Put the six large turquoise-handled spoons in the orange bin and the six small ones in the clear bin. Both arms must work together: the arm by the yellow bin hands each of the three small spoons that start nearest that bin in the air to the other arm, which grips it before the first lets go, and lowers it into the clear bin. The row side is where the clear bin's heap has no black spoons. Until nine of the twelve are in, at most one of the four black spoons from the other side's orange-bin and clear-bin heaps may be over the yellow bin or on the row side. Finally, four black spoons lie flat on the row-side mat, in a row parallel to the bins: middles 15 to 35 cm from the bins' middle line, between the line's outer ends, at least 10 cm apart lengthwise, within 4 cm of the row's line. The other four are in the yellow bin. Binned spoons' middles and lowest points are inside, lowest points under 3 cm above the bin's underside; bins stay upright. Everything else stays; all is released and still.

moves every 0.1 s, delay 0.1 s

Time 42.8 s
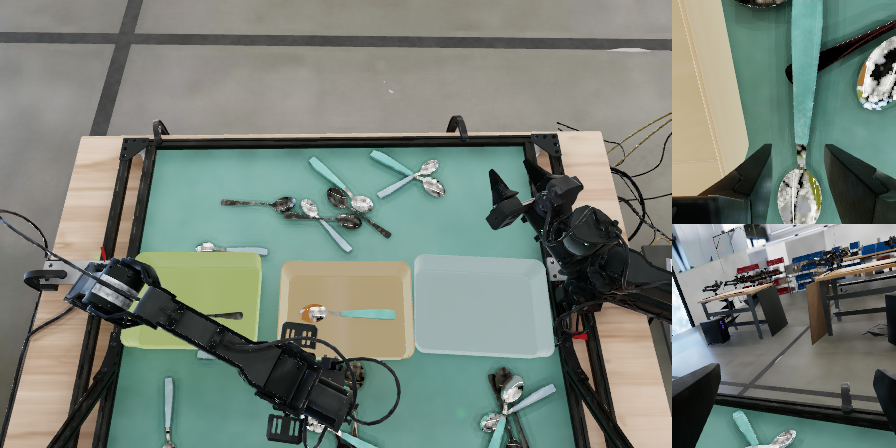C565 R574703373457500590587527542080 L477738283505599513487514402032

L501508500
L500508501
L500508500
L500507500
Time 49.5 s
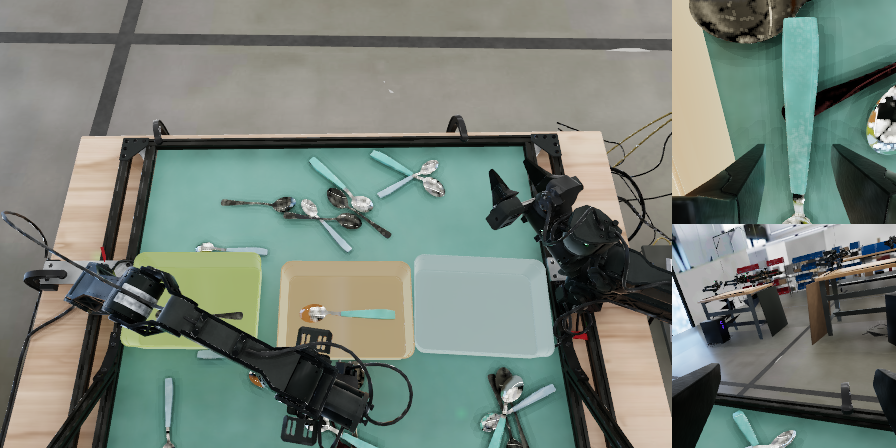C565 R574703373457500590587527542080 L483745283505599513485513402034

L500504500
L500504499
L500504500
L500504500
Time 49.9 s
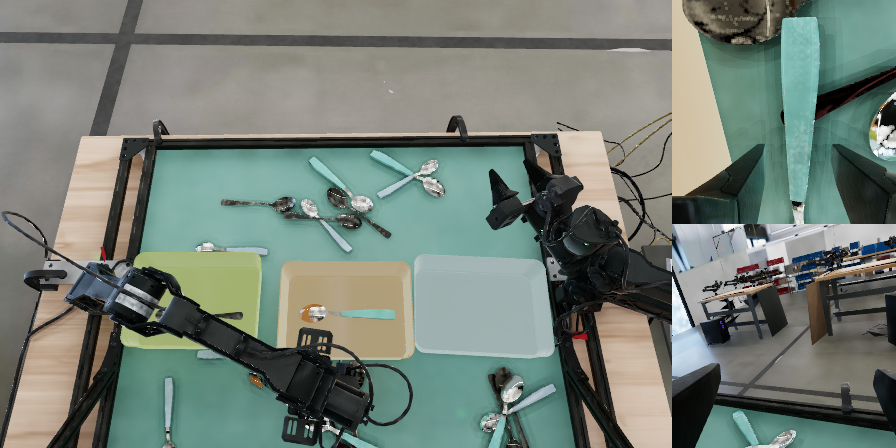C565 R574703373457500590587527542080 L483747283505599513485513402034

L500505500
L500504500
L500504500
L500504500
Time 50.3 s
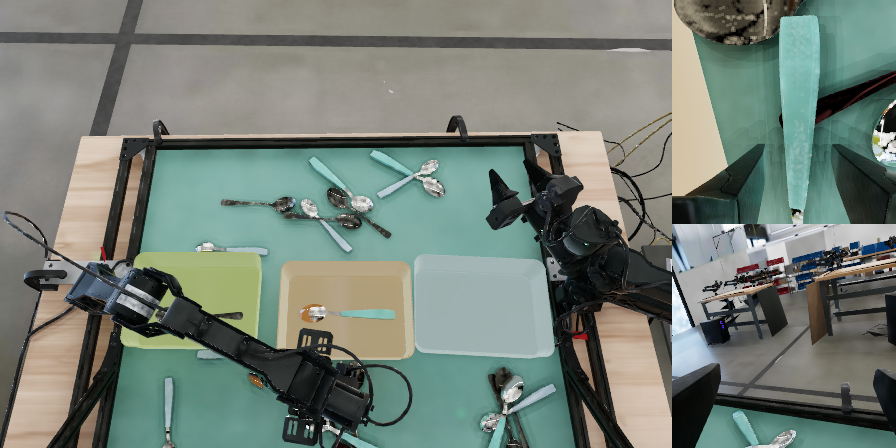C565 R574703373457500590587527542080 L483748283505599513485513402034

L500502500
hold
hold
hold
L500500500500500500465
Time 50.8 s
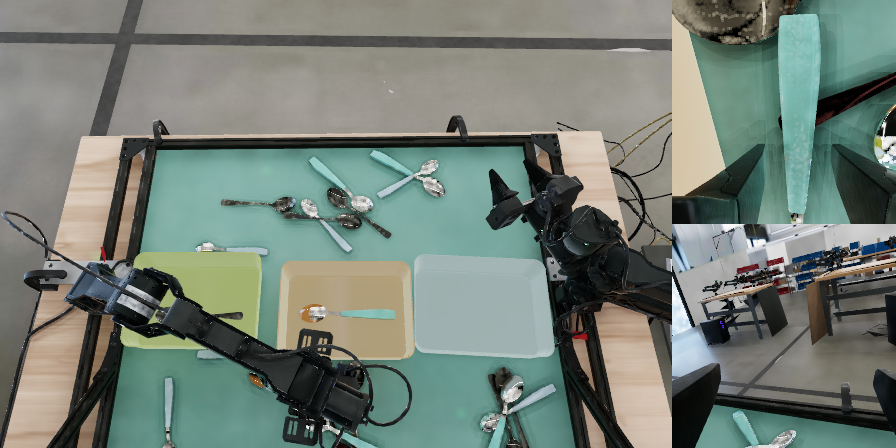C565 R574703373457500590587527542080 L483749283505599513485513402034

L500500500500500500465
L500500500500500500478
hold
hold
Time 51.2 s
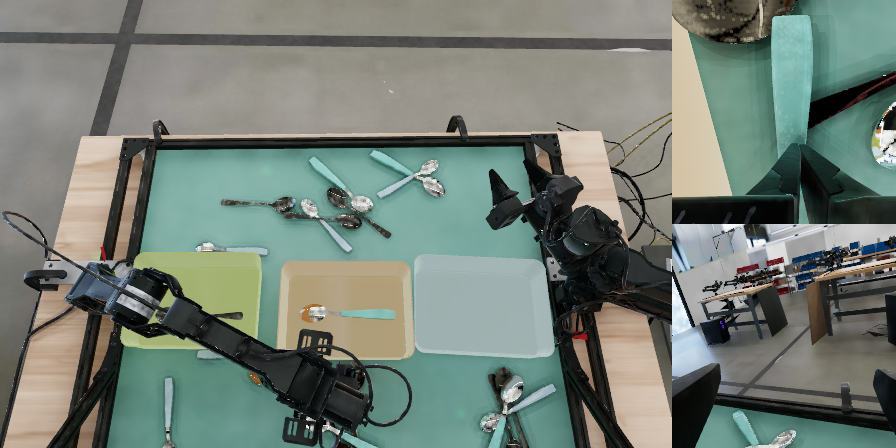C565 R574703373457500590587527542080 L483748283505599513485513402000

hold
hold
L500495500
L500489500
L500486500
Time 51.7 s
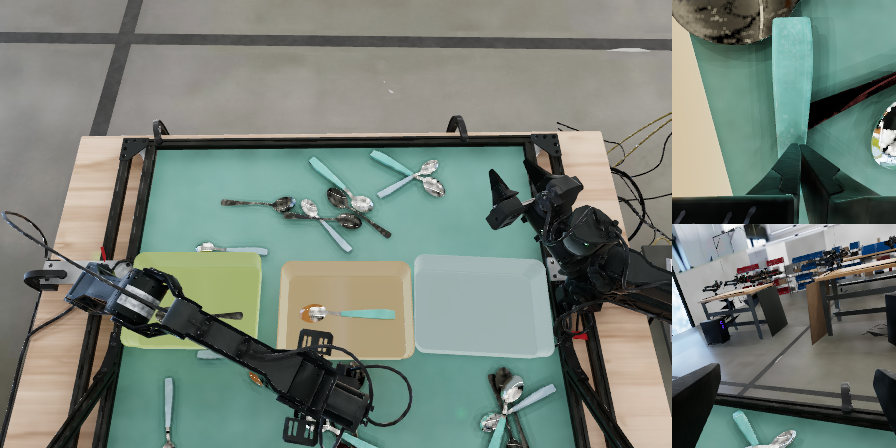C565 R574703373457500590587527542080 L483747283505599513485513402000

L500485500
L500486500
L500486500
L500486500
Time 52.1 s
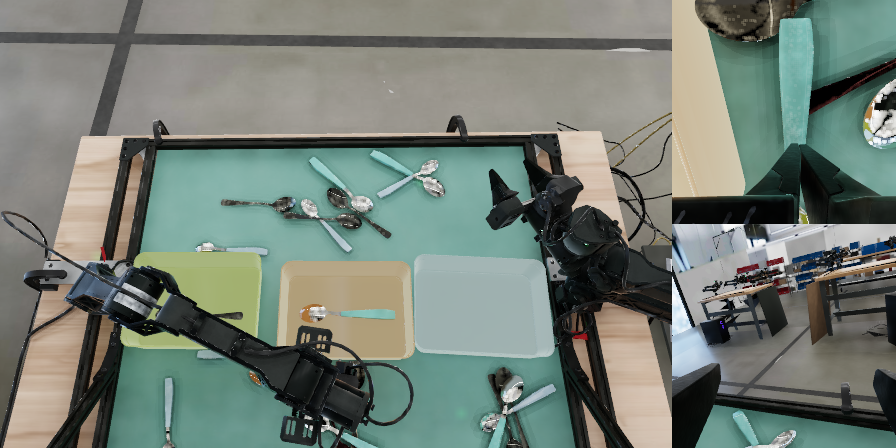C565 R574703373457500590587527542080 L483741283505599513485513402000

L500485500
L500485500
L500486500
L500486500
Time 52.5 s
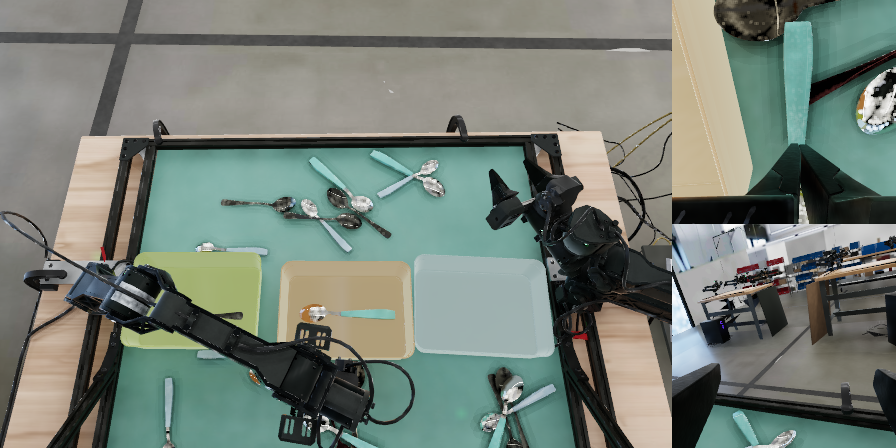C565 R574703373457500590587527542080 L483736283505599513485513402000

L500485500
L500485500
L500485500
L500491500
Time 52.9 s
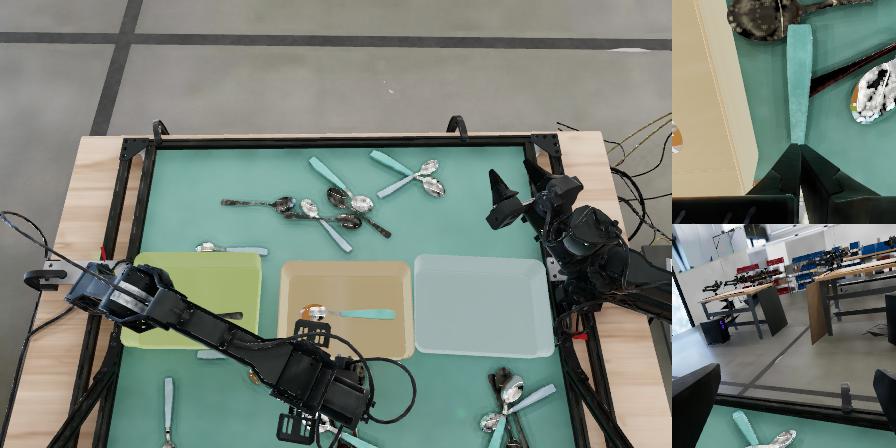C565 R574703373457500590587527542080 L482730283505599513485513402000

L500496500
hold
hold
L505504500500500499530
L510507499500500499530
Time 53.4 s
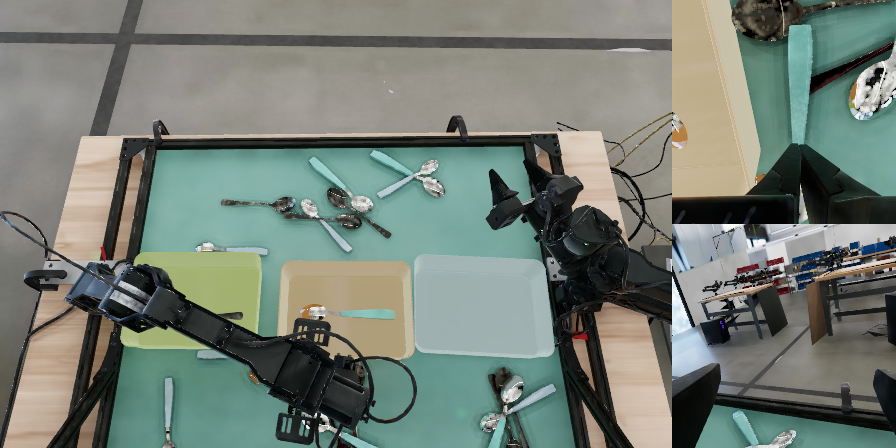C565 R574703373457500590587527542080 L483730283505599513485513402007

L512510499500500499522
L508506499500500499505
L507507499
L509508499501500498500
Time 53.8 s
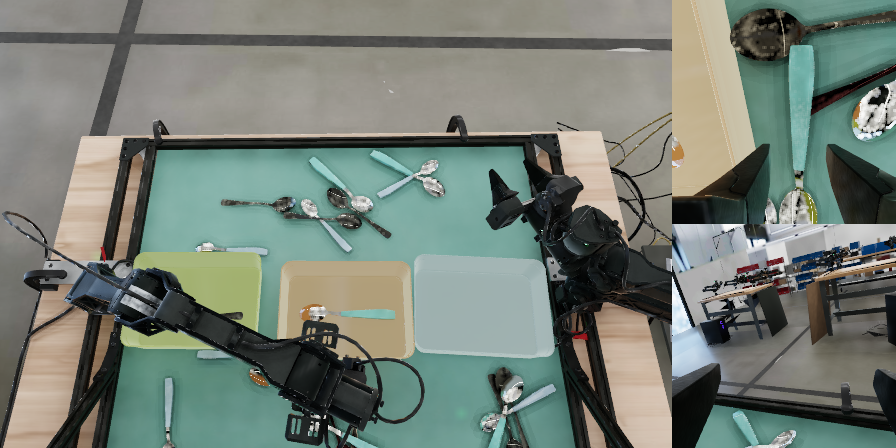C565 R574703373457500590587527542080 L487733283506599513485514402030

L510509498
L510510499500500498500
L510510499
L508508499500500499500
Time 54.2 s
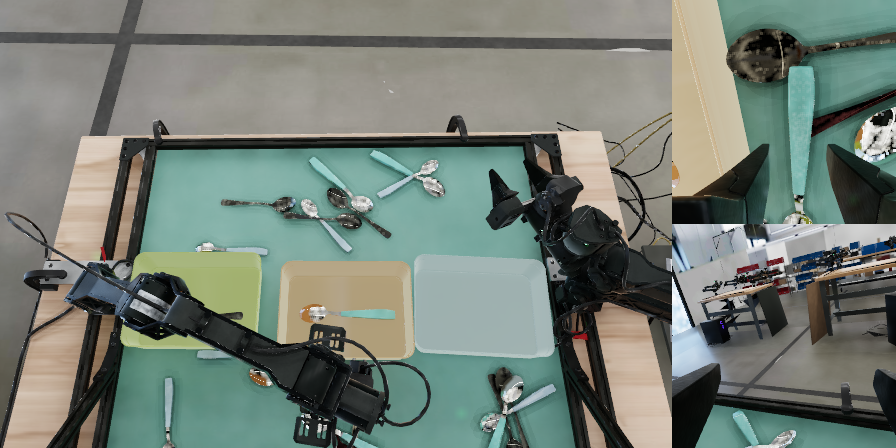C565 R574703373457500590587527542080 L491737282509599513485514402030

L507507500501500498500
L507507500
L506507499
L506506499500500498500
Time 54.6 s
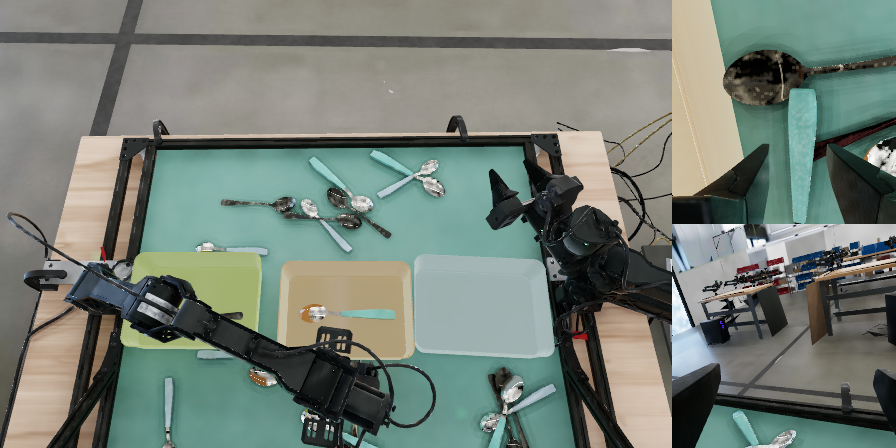C565 R574703373457500590587527542080 L493740282511598514486515402030

L506506499
L505506500
L504505500500500499500
L504505499500501498500
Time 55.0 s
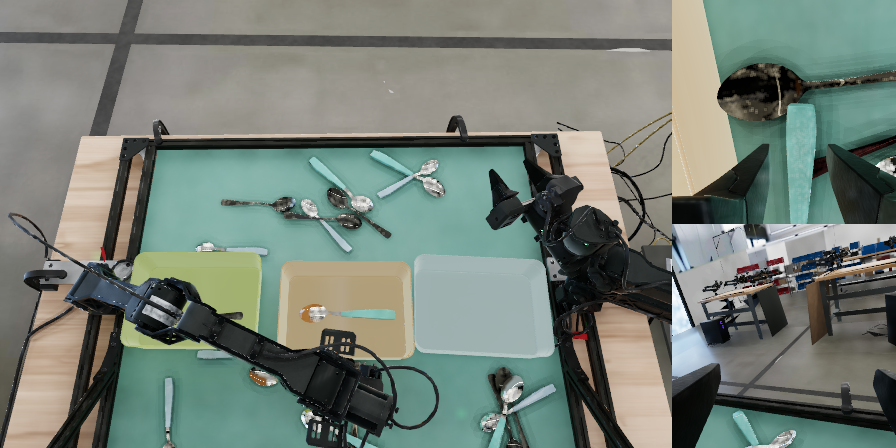C565 R574703373457500590587527542080 L495742282512598514486516402030

L503505499
L502505500500500498500
L501504500
L501504499500500498500
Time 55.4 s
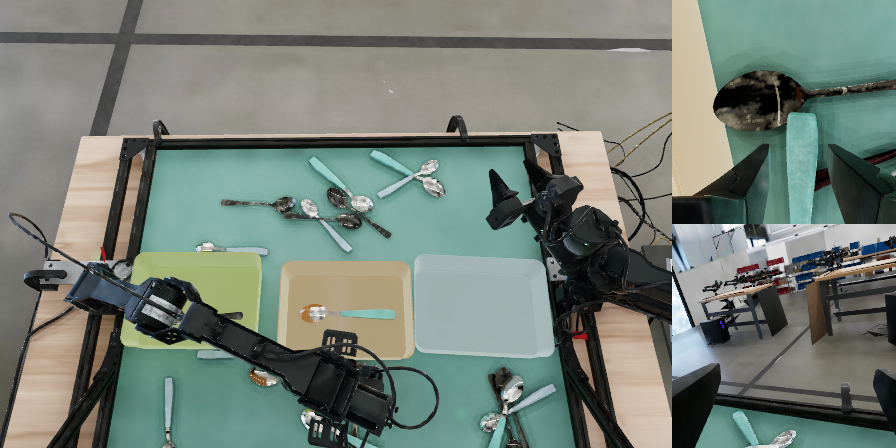C565 R574703373457500590587527542080 L496745282515598514485516402030

L501503499
L501503499
L500504500
L500504500
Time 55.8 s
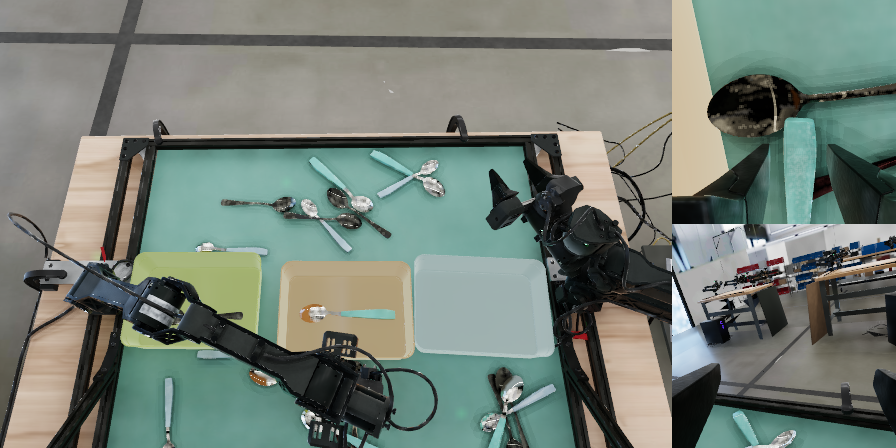C565 R574703373457500590587527542080 L496746282516598514485516402030

L500504500
L500504500
L500504500
L500505500
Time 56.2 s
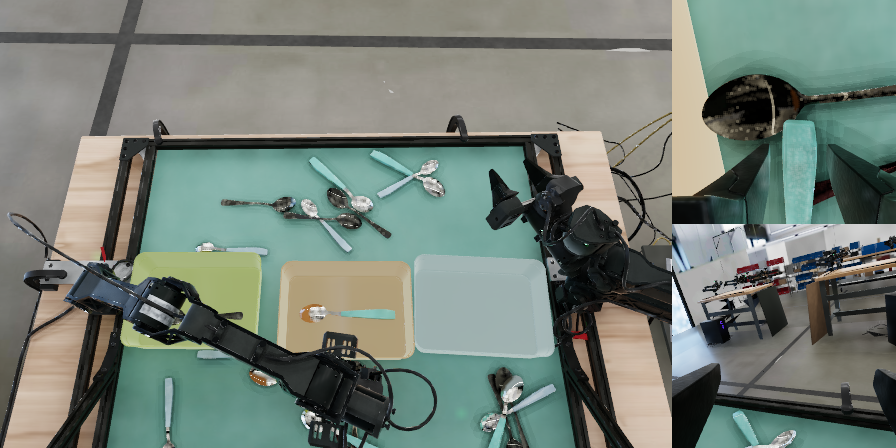C565 R574703373457500590587527542080 L496747282516598514485516402030

L500504500
L500503500
hold
hold
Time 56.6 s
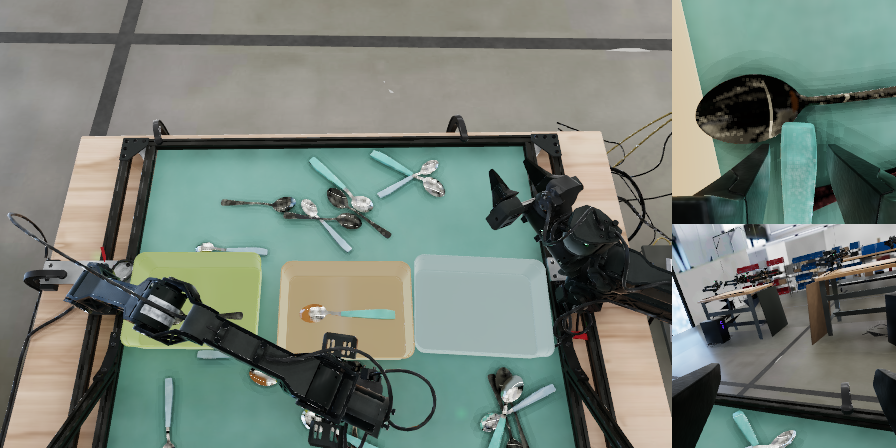C565 R574703373457500590587527542080 L496749282516598514485516402030

hold
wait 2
L500500500500500500470
L500500500500500500470
L500500500500500500483
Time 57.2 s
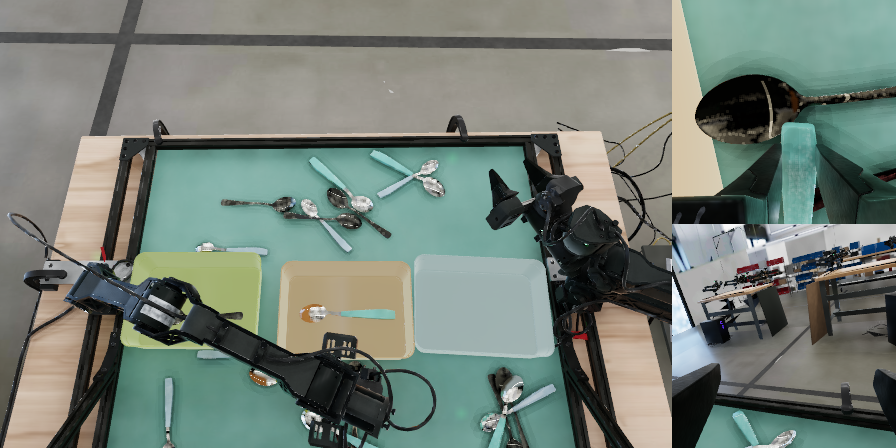C565 R574703373457500590587527542080 L496749282516598514485516402000

hold
hold
hold
L500494500
L500489500
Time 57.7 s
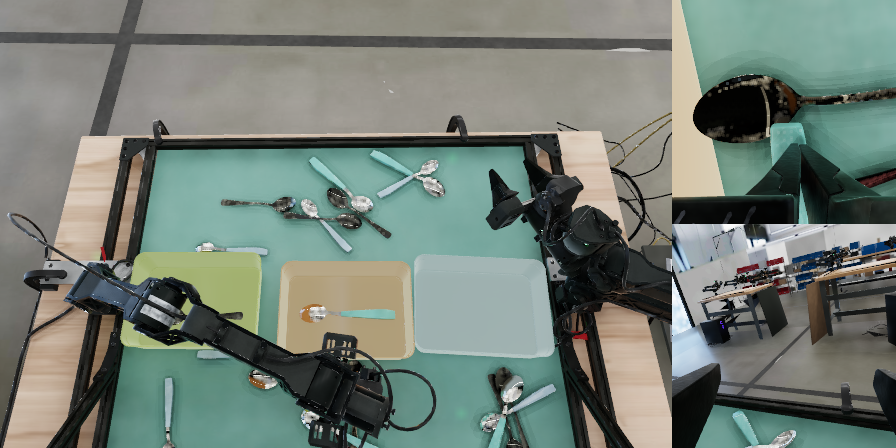C565 R574703373457500590587527542080 L496748282516598514485516402000

L500486500
L499485500
L498485501
L498485501
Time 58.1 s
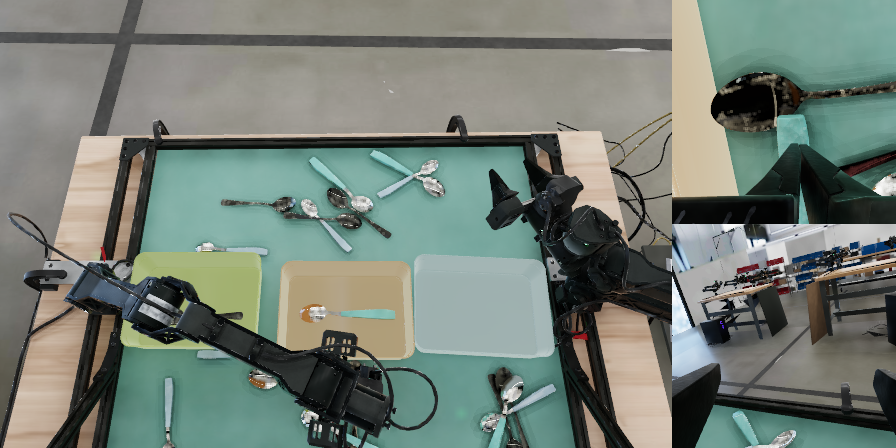C565 R574703373457500590587527542080 L496743282516598514485516402000

L497486501
L497486501
L497486501
L497486501
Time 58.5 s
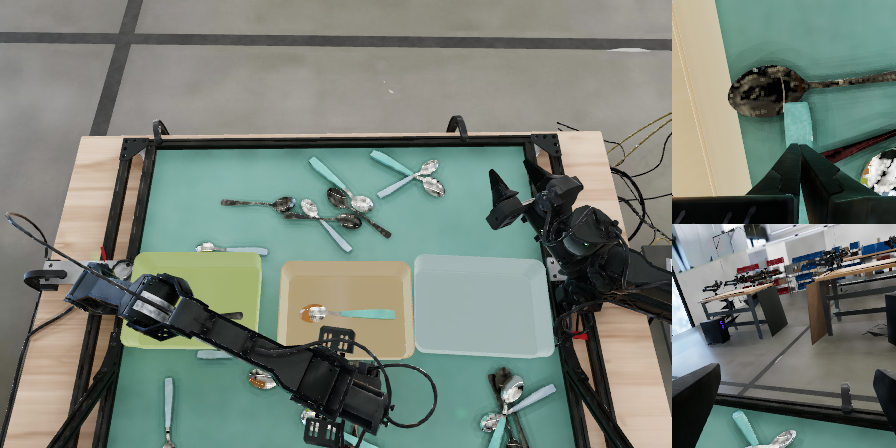C565 R574703373457500590587527542080 L495737282516598514485516402000

L497485501
L497485501
L497485501
L497485501
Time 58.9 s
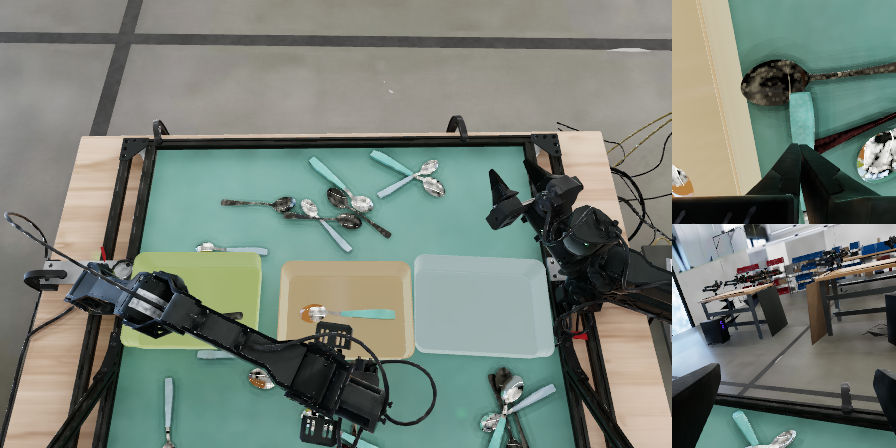C565 R574703373457500590587527542080 L493731283516598514485516402000

L498491500
L499497500
hold
hold
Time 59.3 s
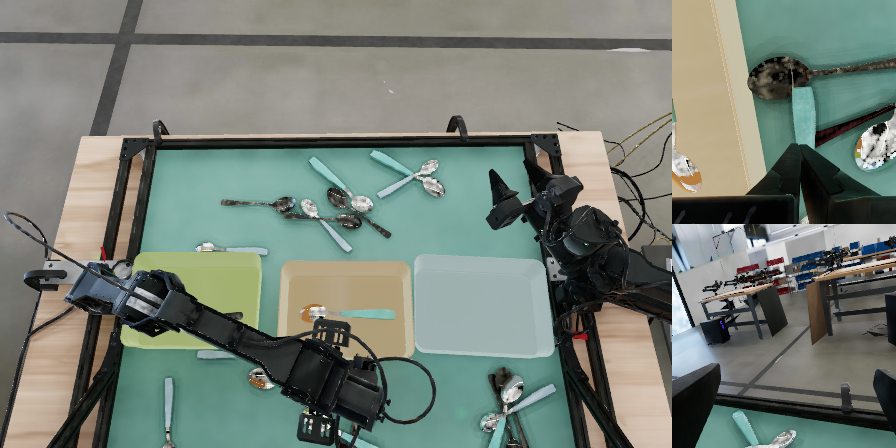C565 R574703373457500590587527542080 L493729283516598514485516402000

hold
L498501500501499500500
L493506501502498499500
L486511501503497498500
L481514502504496497500
L480513503504496497500
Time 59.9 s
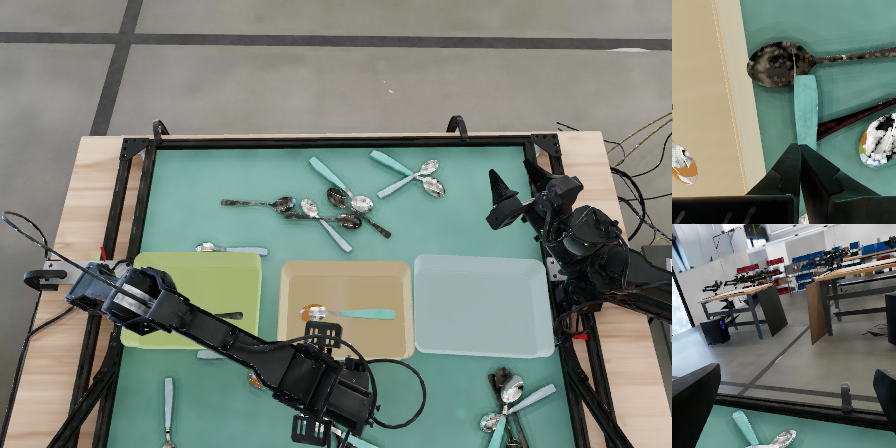C565 R574703373457500590587527542080 L488733284517597519489521403000

L486509502503497498500
L494504501
hold
hold
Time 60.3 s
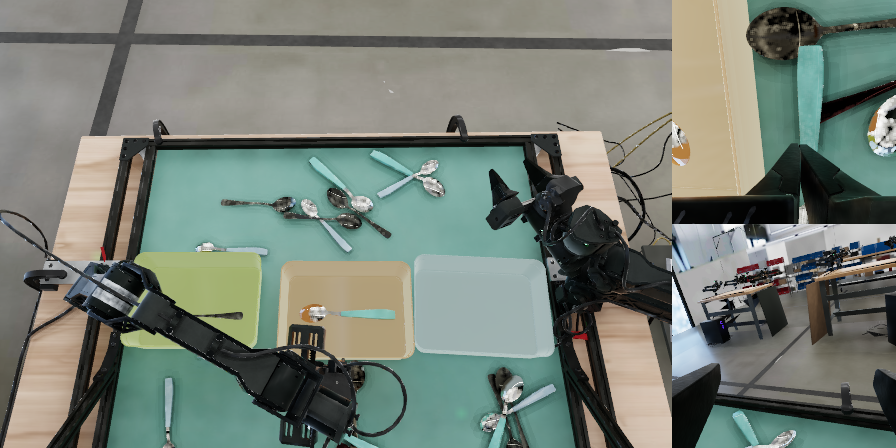C565 R574703373457500590587527542080 L484735284519596522493523403000

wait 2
L499505499500500500536
L499510500500500500536
L499508500500500500527
L500507501500499500507
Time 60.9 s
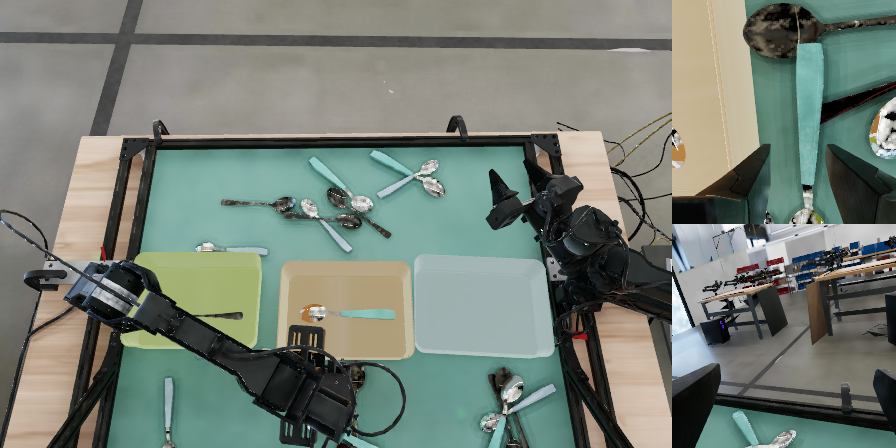C565 R574703373457500590587527542080 L484737284519596522493523403035

L500509501
L499509500
L499508500
L500507500
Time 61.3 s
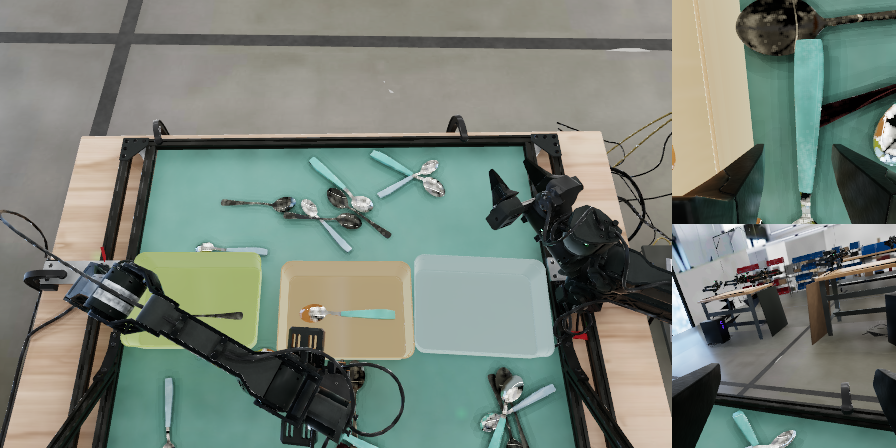C565 R574703373457500590587527542080 L484740284519596522493523403035

L500507500
L499505500
L500504500500499500500
L500505500
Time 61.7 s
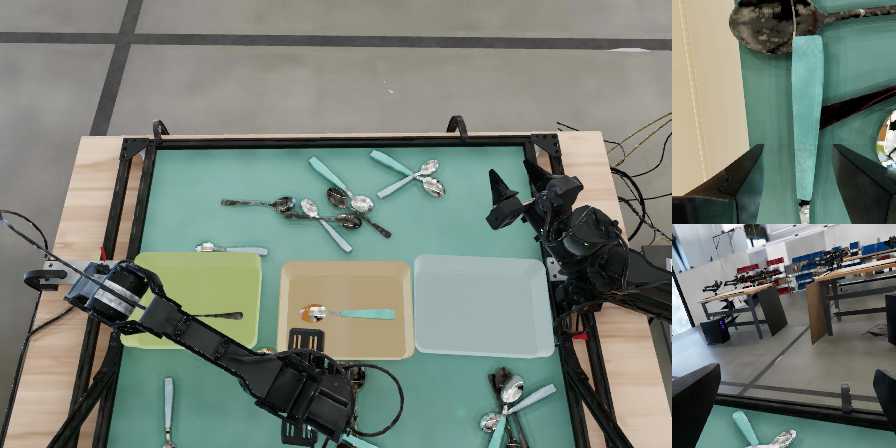C565 R574703373457500590587527542080 L484743284519596522494523403035

L500505500
L500505500
L500503500
L500502500
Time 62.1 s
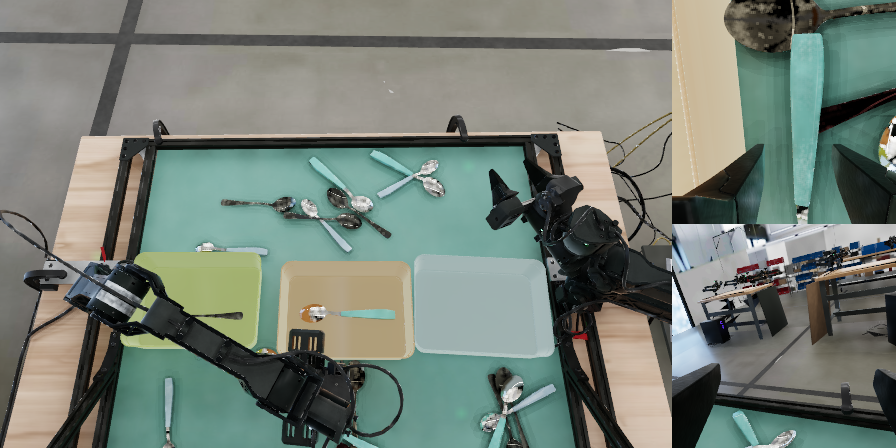C565 R574703373457500590587527542080 L484744284519596522494523403035

L500503500
L500504500
L500504500
L500505500
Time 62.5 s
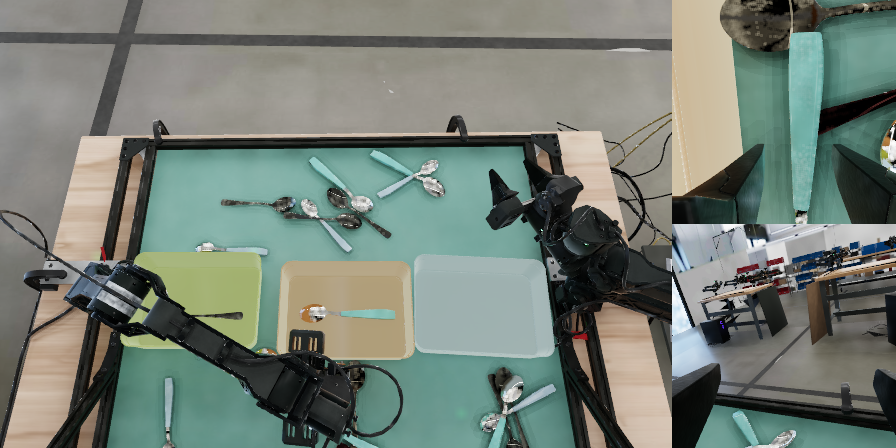C565 R574703373457500590587527542080 L484746284519596522494523403035

L500504500
L500505500
L500504500
L500504500
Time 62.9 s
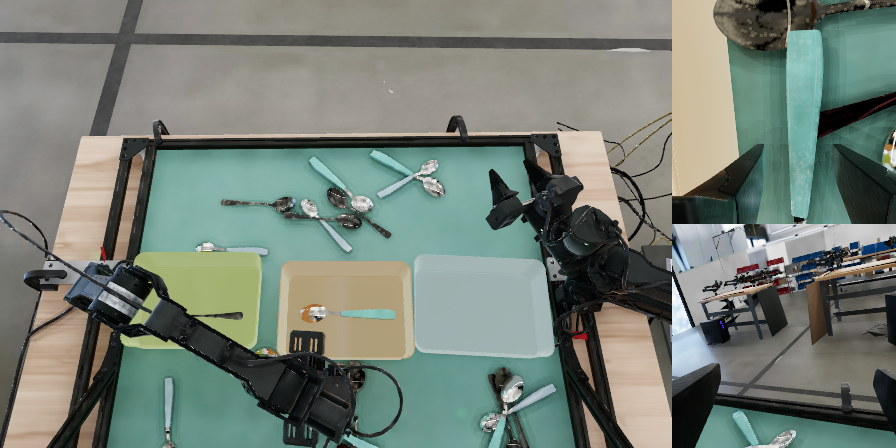C565 R574703373457500590587527542080 L484747284519596522494523403035

L500503500
hold
hold
hold
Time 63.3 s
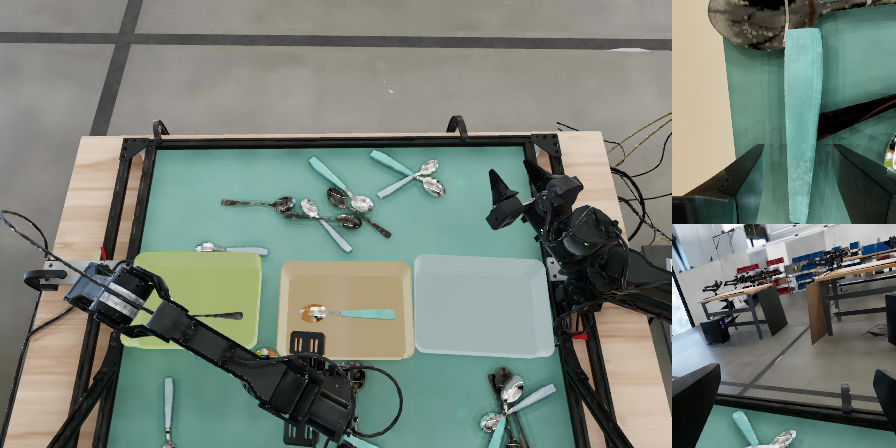C565 R574703373457500590587527542080 L484748284519596522494523403035

hold
L500501500500499500464
L500500500500499500464
L500500500500500500478
hold
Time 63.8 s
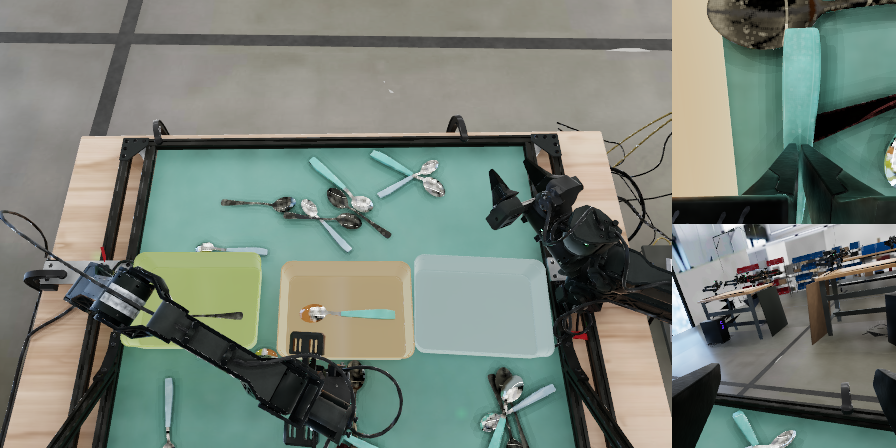C565 R574703373457500590587527542080 L484748284518596522495523403000

hold
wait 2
L500494500
L500489500
L500486500
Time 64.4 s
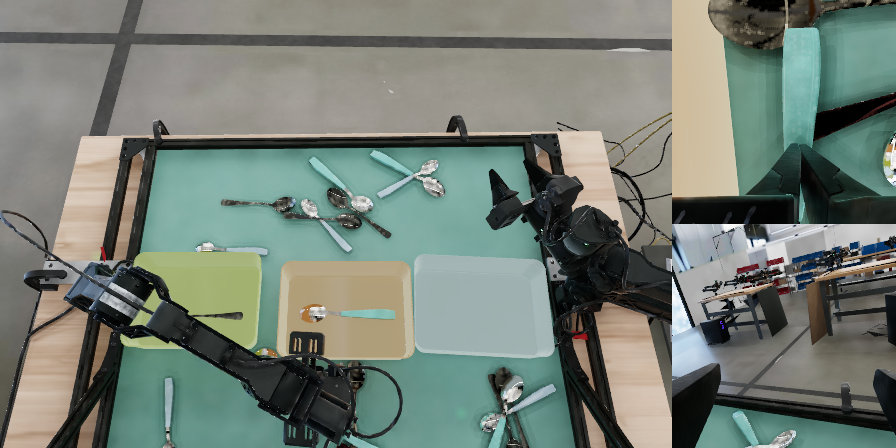C565 R574703373457500590587527542080 L484746284518596522495523403000

L499486500
L500486500
L500487501
L500486501
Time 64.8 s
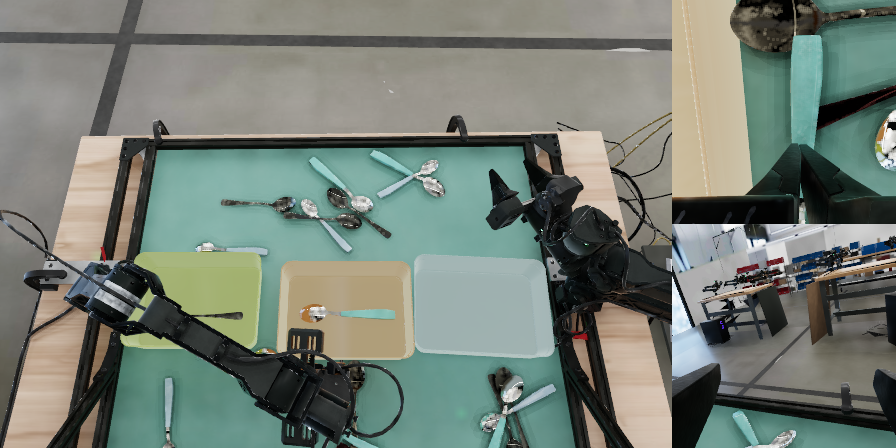C565 R574703373457500590587527542080 L484741284518596522495523403000

L500486500
L500486500
L500487501
L500486501
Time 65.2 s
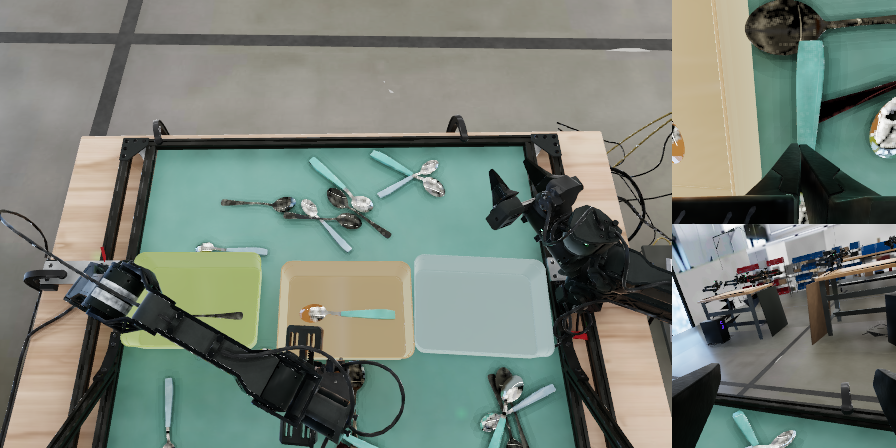C565 R574703373457500590587527542080 L484735284518596522495523403000

L500486501
L500486500
L500486500
L500492500
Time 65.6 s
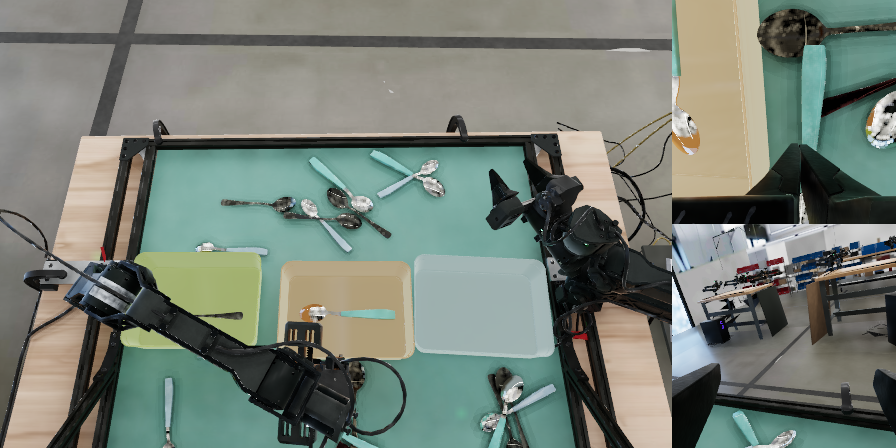C565 R574703373457500590587527542080 L484730284518596522495523403000

L500497500
hold
hold
L498506500500500501522
L496512501500500502522
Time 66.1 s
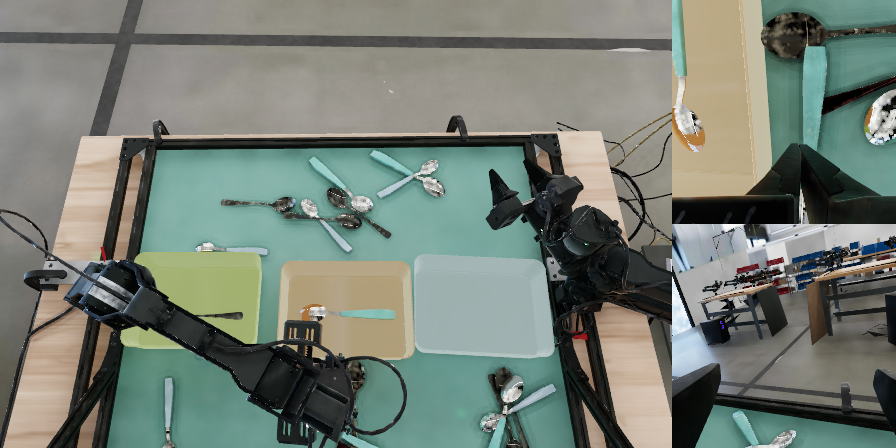C565 R574703373457500590587527542080 L483730285518596522495523403005

L495513501500500502516
L496513501
L495514501500500502500
L497510500
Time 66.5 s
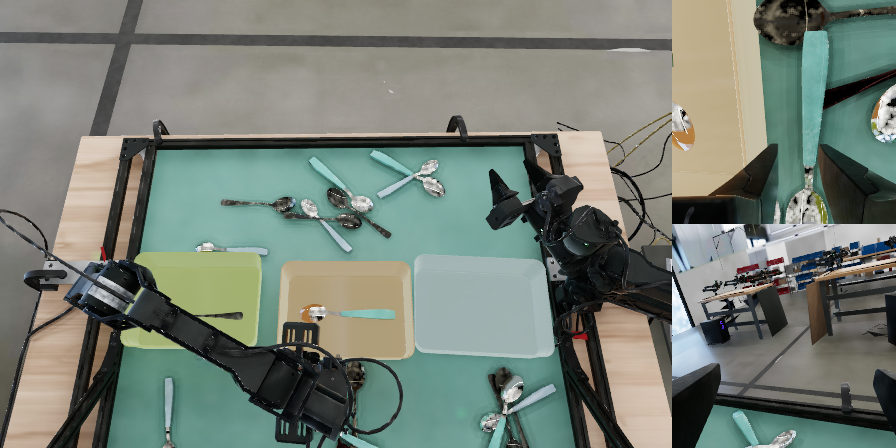C565 R574703373457500590587527542080 L482735285516596522494523403021

L496511500500500503500
L496512500
L497510500500500502500
L498509500500501502500
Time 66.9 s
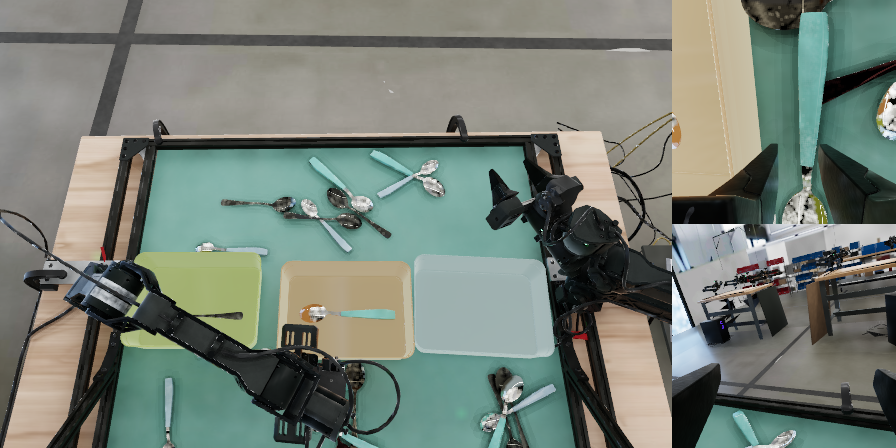C565 R574703373457500590587527542080 L480739285513597522494523403021

L498509501
L498508501500500502500
L498508501
L498508500501500502500
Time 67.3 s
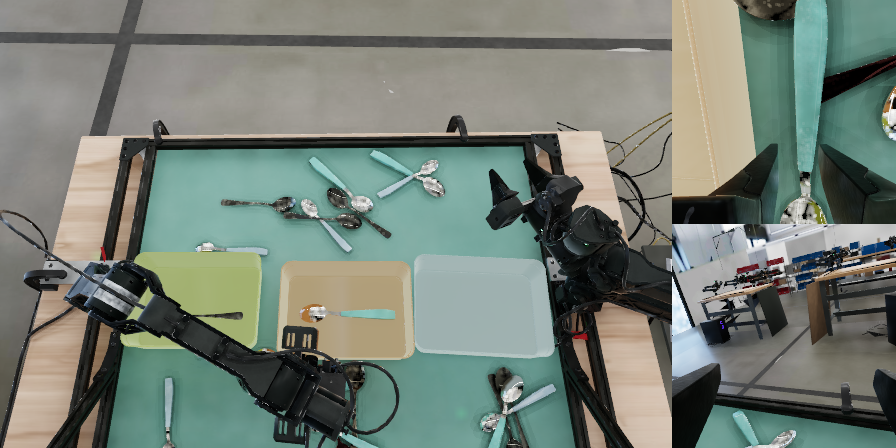C565 R574703373457500590587527542080 L479742285511597522492523403021

L497508501
L499506500500500502500
L499505500500500502500
L499506500
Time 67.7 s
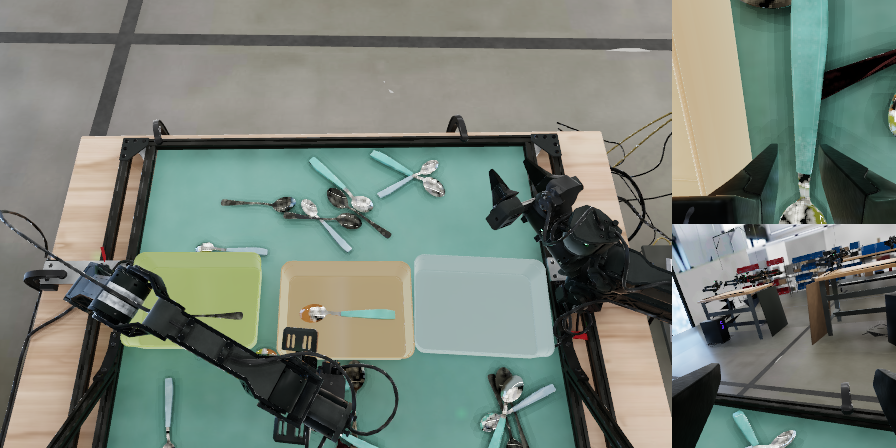C565 R574703373457500590587527542080 L479745285508597523492524403021

L499506500500501502500
L499505500500500503500
L500504500
L500504500
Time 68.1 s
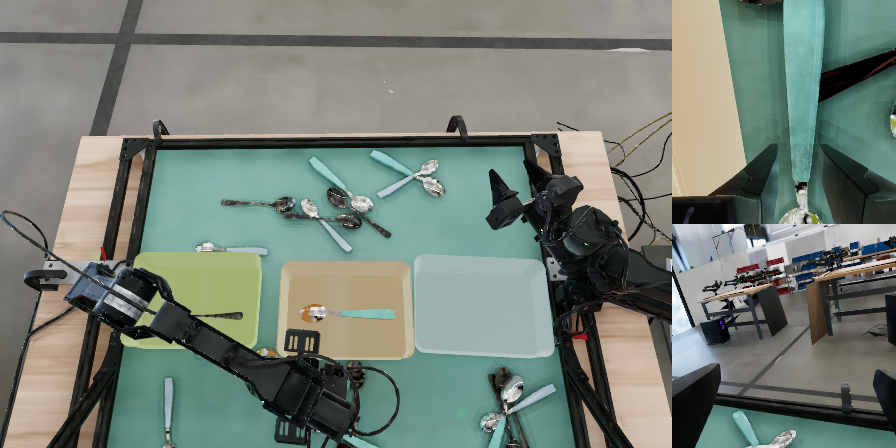C565 R574703373457500590587527542080 L478747285506597523490524403021

L501504500
L500504500
L500504500
L500504500
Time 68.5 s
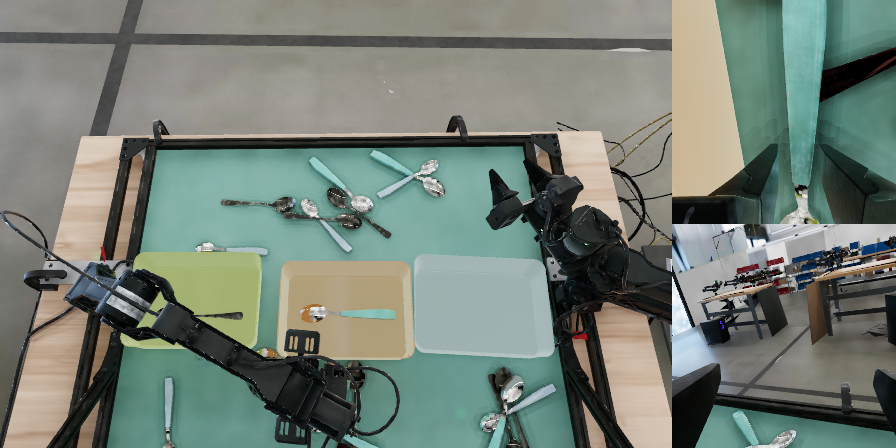C565 R574703373457500590587527542080 L478748285506597523490524403021

L500504500
L500504500
L500504500
L500505500
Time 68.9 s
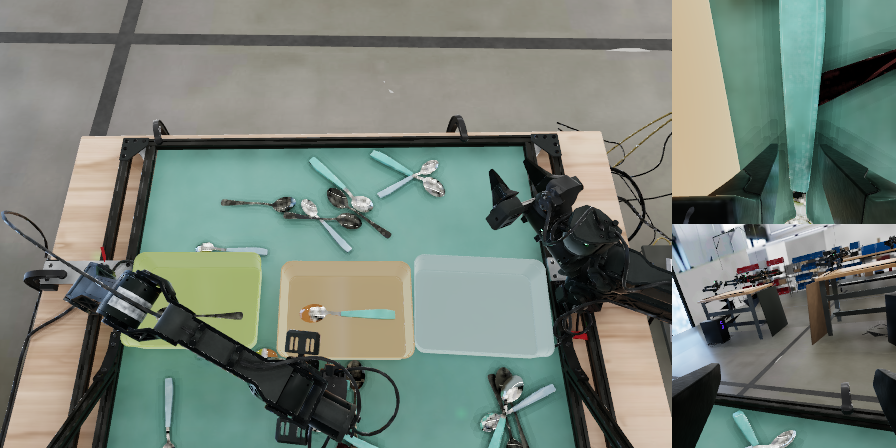C565 R574703373457500590587527542080 L479750285506597523490524403021

L500504500
L500502500
hold
hold
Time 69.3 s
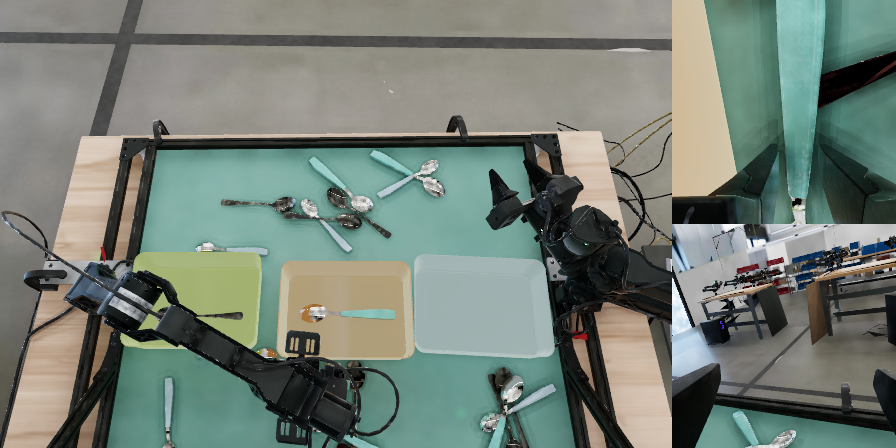C565 R574703373457500590587527542080 L479751285506597523490524403021

hold
L500502501
L500503501
L500504501
L499504501
L499503501
L499503501
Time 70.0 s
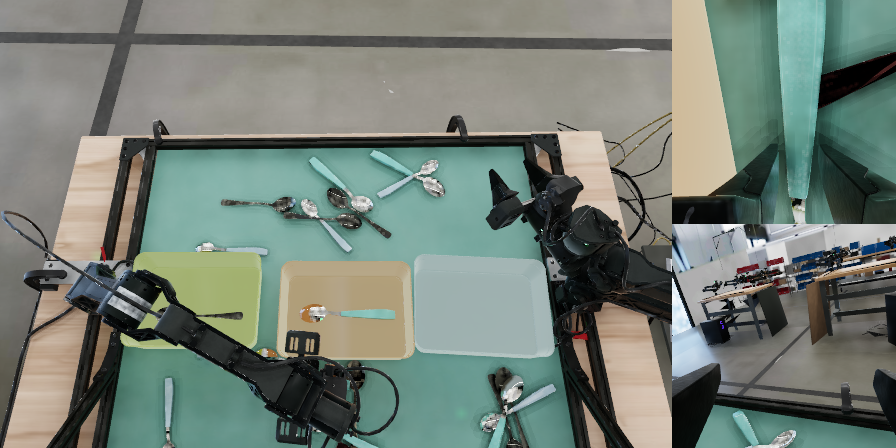C565 R574703373457500590587527542080 L479751285506597523491524403021

L499503501
L499503501
L500503500
L500503500
L499503501
L499502501
L499503501
L499503501
L499502501
L500503500
L500503500500500501478
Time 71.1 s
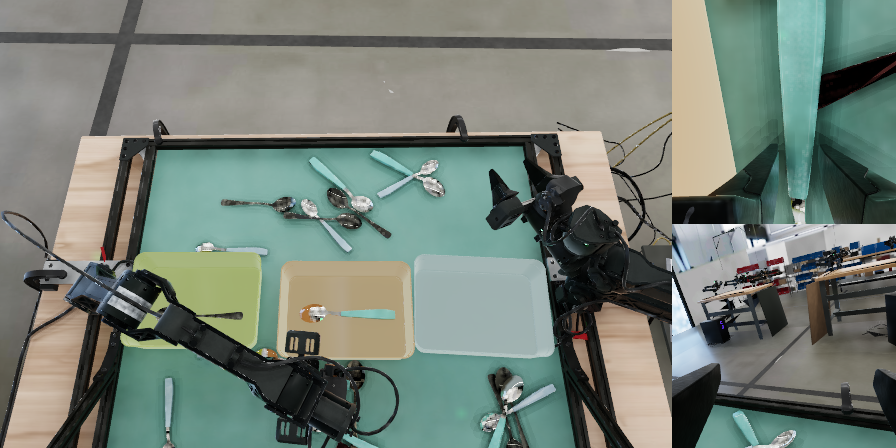C565 R574703373457500590587527542080 L479751285506597523491524403021

L499503501500500501478
L499502501500500500487
L499502501500500501487
L499501501501500501487
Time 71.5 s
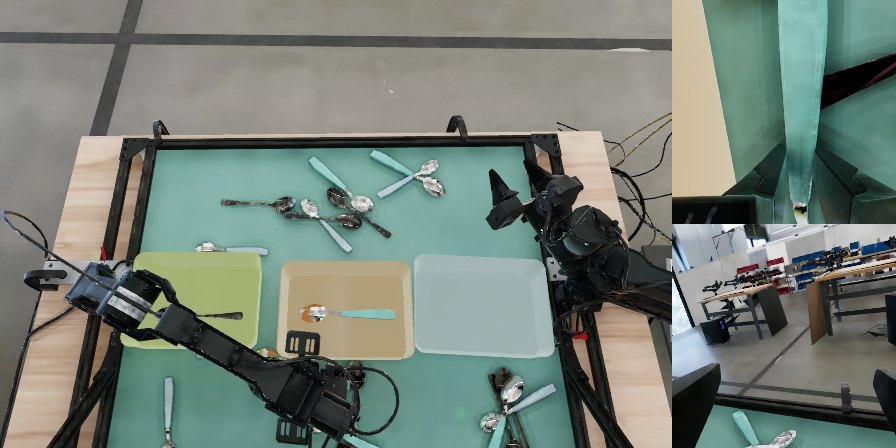C565 R574703373457500590587527542080 L479751285507597522491523403013

L500495501
L499490501
L500486500
L500484499
